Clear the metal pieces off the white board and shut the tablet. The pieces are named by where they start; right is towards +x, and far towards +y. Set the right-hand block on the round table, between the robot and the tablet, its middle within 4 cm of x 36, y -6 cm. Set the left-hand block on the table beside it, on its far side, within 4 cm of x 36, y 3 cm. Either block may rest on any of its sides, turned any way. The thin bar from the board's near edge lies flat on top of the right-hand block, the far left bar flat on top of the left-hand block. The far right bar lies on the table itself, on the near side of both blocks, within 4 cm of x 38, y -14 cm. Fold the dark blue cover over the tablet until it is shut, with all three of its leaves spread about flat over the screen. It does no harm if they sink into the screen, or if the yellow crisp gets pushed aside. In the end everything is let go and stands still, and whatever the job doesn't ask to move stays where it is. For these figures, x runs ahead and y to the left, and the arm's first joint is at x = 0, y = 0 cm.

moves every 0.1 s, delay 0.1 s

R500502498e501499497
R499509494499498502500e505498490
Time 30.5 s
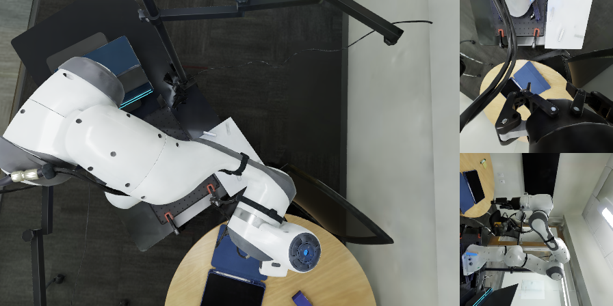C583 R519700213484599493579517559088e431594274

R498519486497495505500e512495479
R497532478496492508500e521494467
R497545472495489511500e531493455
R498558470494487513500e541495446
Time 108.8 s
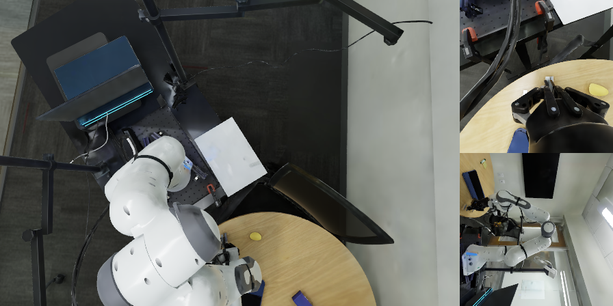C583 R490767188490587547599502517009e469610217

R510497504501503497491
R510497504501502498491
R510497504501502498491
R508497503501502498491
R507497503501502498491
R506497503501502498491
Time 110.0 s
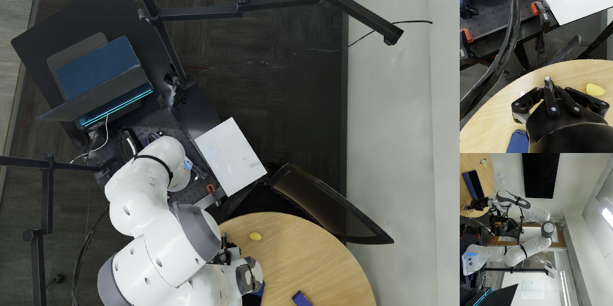C583 R492767189492587548599501515009e469610217

R501497500
R500497500
R500497500
R500497500
R500498501
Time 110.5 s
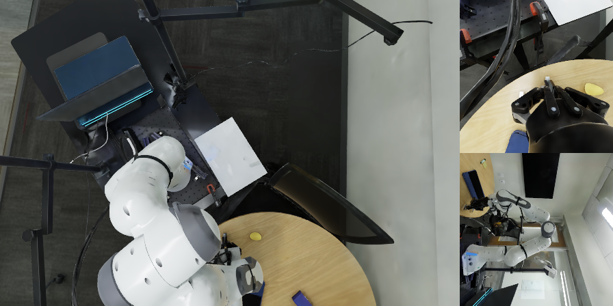C583 R492767189492587548599501515009e469610217

R500498501
R500498501
R500498501
R501500502
R502502502
R501504502
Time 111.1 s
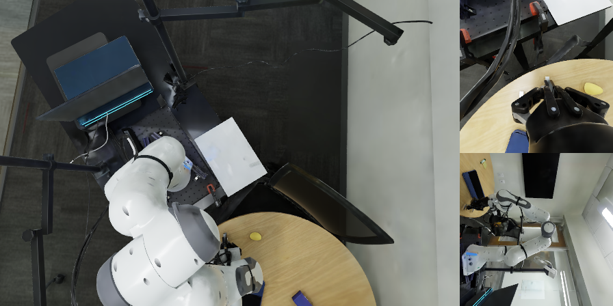C583 R493767189493587548599500514009e468610217

R501505501
R500506501
R499507500
R499507500
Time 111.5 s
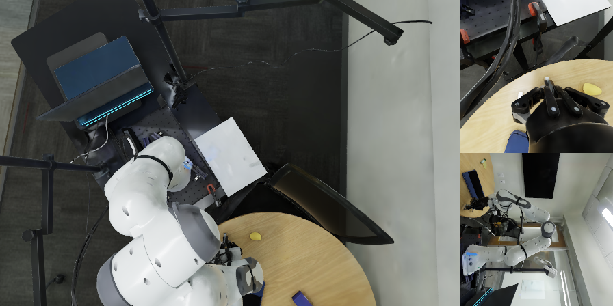C583 R493767189493587548599500514009e468610217

R498507500
R498507500
R499507500
R499507500
R499507500
R499507500
R498507500
R499507500
R499506499
R500505498
R501503497
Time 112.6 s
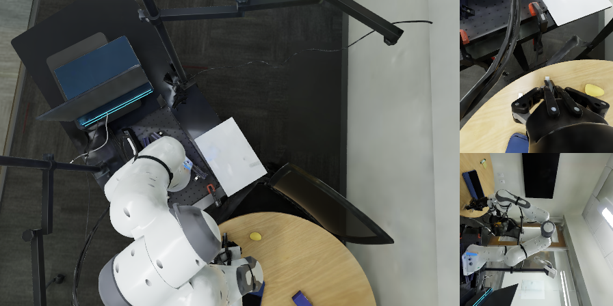C583 R493768190493587549599501514009e469611216

R501503497
R501503497
R500503498
R500503498
R500503498
R500503498
R500503498
R500503498
R500502499
hold
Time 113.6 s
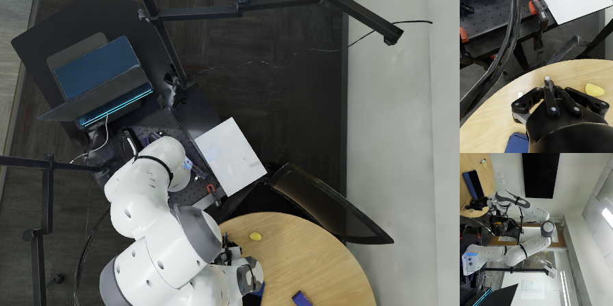C583 R493768189493587549599500515009e469611216

hold
hold
hold
R501500500
R501501500
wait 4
R500500500500500500524
R500500500500500500524
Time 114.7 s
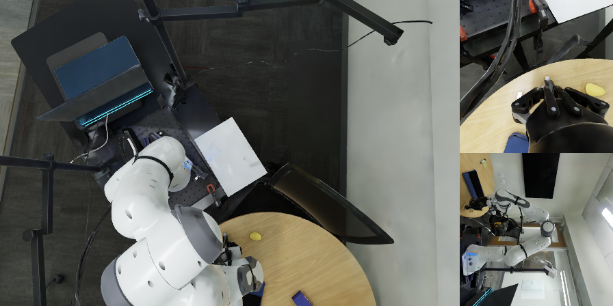C583 R493769189493587549599500515009e469612216

R500500500500500500523
R500500500500500500514
R500500500500500500505
hold
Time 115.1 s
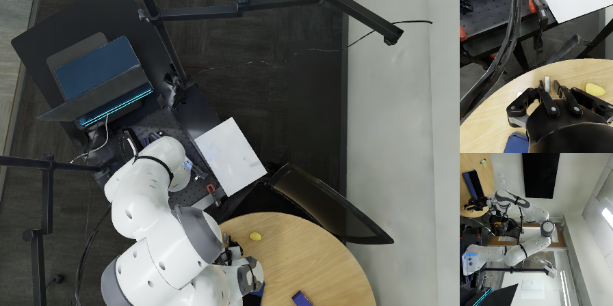C583 R493769189493587549599500515033e469612216

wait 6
R500493500
R500486500
R503469506498496500500
R505452514495492499500
R513451536488478497500
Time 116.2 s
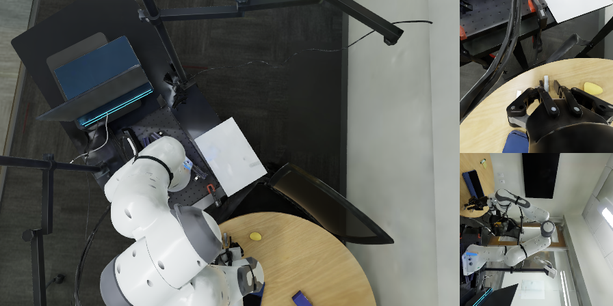C583 R494767188493588547599499516033e469610218

R519456559482466496500
R523467576478458493500
R523476585477454491500
R519482586478453488500
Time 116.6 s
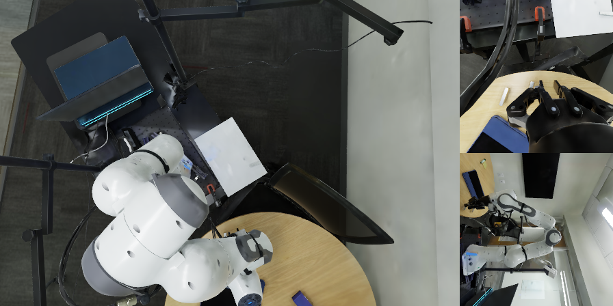C583 R505758204486595527585497552033e463601234

R515484582481453486500
R513487579484453485500
R513488577487452484500
R513491576491450484500
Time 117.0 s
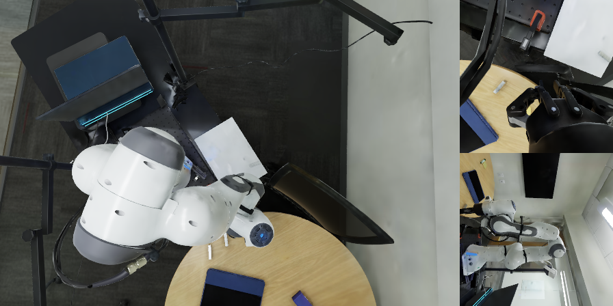C583 R512756226492599508556498583033e459596247

R514493575493449485500
R513496574495450487500
R514498574497452488500
R511500566499457490500
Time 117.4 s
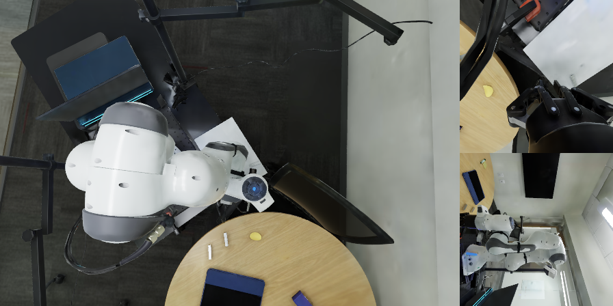C583 R519755250505600501509499600033e458595256

R509502558500462492500
R505504541500472495500
R504504527500480497500
R504503511500488499500
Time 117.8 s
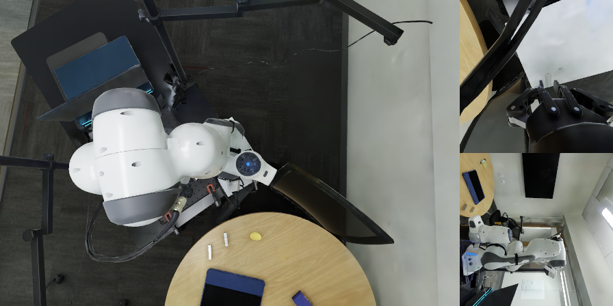C583 R521755268513599504473500596033e459596261

R503502502500494499500
R502501499500497500500
R501501499
hold
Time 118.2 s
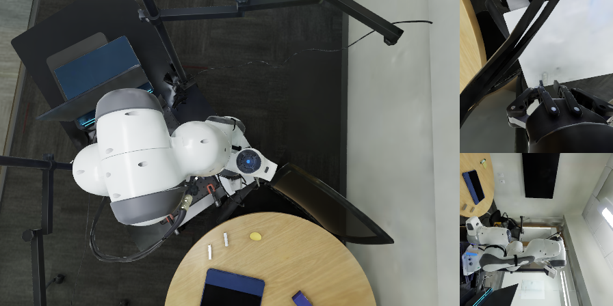C583 R522756269513599505467500594033e461596261

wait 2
R502504499
R503508499
R505513500
R506517501
R505519503
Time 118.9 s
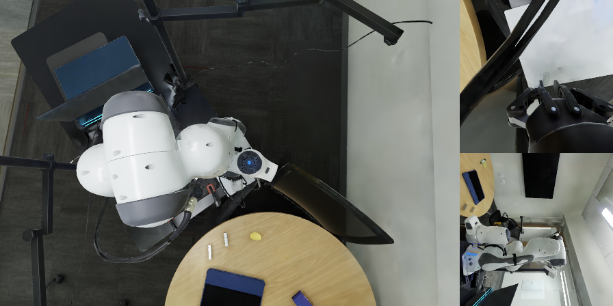C583 R523758269513599505466500594033e465598260

R504520503
R503518503
R502516503
R502511502
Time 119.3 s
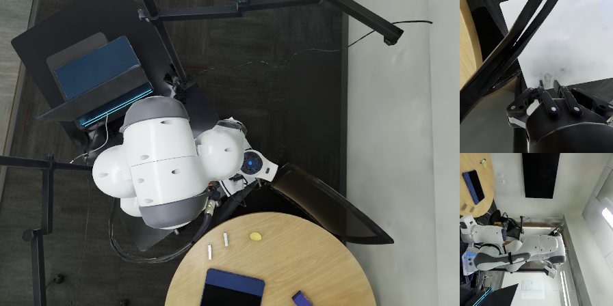C583 R523762269513599505466500594033e471600259

R502506502
R502503502
R502500501
hold
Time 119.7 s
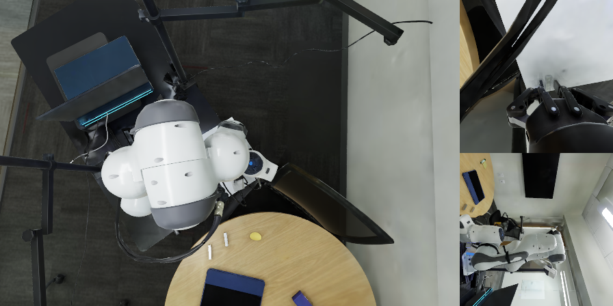C583 R524765269512599505466499594033e475602258

hold
hold
R500500501500499499488
R500501501500500499488
R499502502500501499490
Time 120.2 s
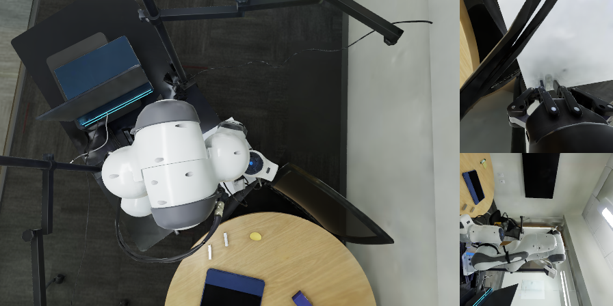C583 R524764269513599505464500593021e475602258

R498503501
R498504501
R498503501
R498502502
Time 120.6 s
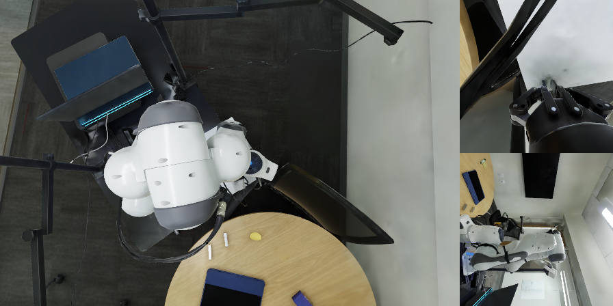C583 R524765269513599505464500593020e476602258

R498502502
R498502502
R498502502
R498502502
R497502501
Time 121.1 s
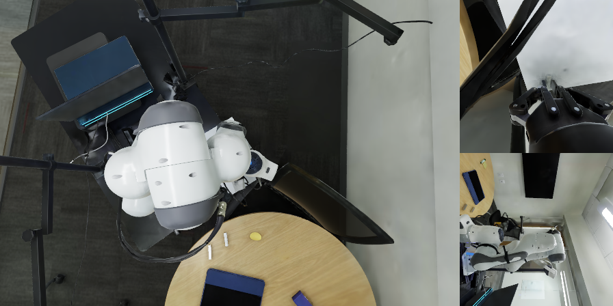C583 R525765269514599505465500594020e476603258

R497502501
R497502501
R497502501
R497502501
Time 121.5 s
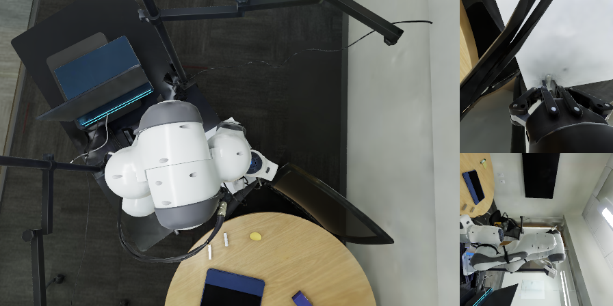C583 R525765270514599505465500594020e476603258

R497502501500500501479
R497502501500500501479
R497502500500500501482
R497502498500500501491
